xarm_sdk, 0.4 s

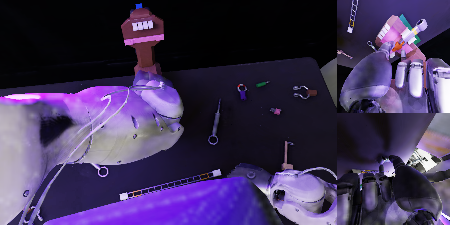R 252 -129 22, -22 48 -85, -91 -41 0, 32, tips -49 -71 195, -47 -115 200, -27 -77 97, -7 -80 92, 12 -87 82. L 481 8 163, 5 19 -98, 100 7 6, 29, tips -48 73 189, -45 114 194, -27 81 96, -7 82 90, 12 88 79. Camera 173 13 798, 42 -6 -91, -13 -99 0
right.set_servo_cartesian([252.1, -129.2, 22.5, -179.9, 31.9, -65.6])
right.set_gripper_position(294)
right.move_thumb(-49.2, -71.3, 195.2)
right.move_index(-46.7, -115.1, 199.9)
right.move_middle(-27.4, -77.1, 97.1)
right.move_ring(-7.2, -79.7, 92.2)
right.move_little(11.9, -86.8, 81.8)
left.set_servo_cartesian([480.6, 8.3, 163.3, 176.5, -10.5, 94.5])
left.set_gripper_position(258)
left.move_thumb(-47.7, 72.7, 189.1)
left.move_index(-45.1, 114.3, 194.4)
left.move_middle(-26.7, 80.8, 96.2)
left.move_ring(-7.1, 82.0, 89.5)
left.move_little(12.1, 88.2, 79.0)

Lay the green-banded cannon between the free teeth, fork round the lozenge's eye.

right.set_servo_cartesian([252.4, -128.9, 17.0, -179.9, 31.9, -66.0])
right.set_gripper_position(232)
right.move_thumb(-47.8, -74.3, 194.4)
right.move_index(-45.9, -113.1, 199.4)
left.set_servo_cartesian([480.7, 8.4, 163.3, 176.5, -10.4, 94.3])
left.set_gripper_position(285)
left.move_thumb(-47.6, 72.9, 189.0)
left.move_index(-45.1, 114.1, 194.4)
left.move_middle(-26.6, 80.8, 96.3)
